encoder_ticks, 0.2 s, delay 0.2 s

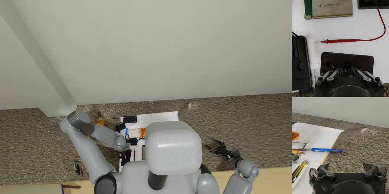R joints 83 -73 -85 117 4 -30 -78, 300 -461 161, 77 28 -58, 36 -93 3, 89. L joints 128 58 -48 -120 -60 28 6, 285 209 15, 0 -6 -100, -100 9 0, 22. Camera -130 33 1248, 65 -2 -76, -6 -100 -3
2995,1213,1082,3379,2095,1708,1163,89,3504,2706,1503,678,1362,2366,2113,22

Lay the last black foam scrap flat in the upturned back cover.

2995,1213,1082,3379,2095,1708,1163,89,3478,2717,1522,673,1350,2343,2118,37
